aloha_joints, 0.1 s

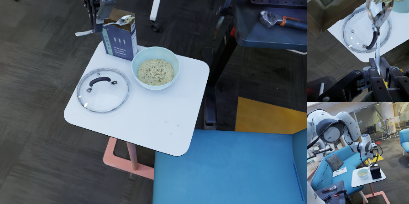R joints -16 51 43 -108 -38 159 2, 598 345 210, 13 34 -93, -68 71 17, 10. Camera 429 732 573, 3 -45 -89, -100 -7 1
[-0.276, 0.887, 0.752, -1.886, -0.660, 2.767, 0.042, 0.12]

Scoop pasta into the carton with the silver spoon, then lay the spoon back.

[-0.332, 0.971, 0.825, -1.799, -0.620, 2.687, -0.112, 0.00]
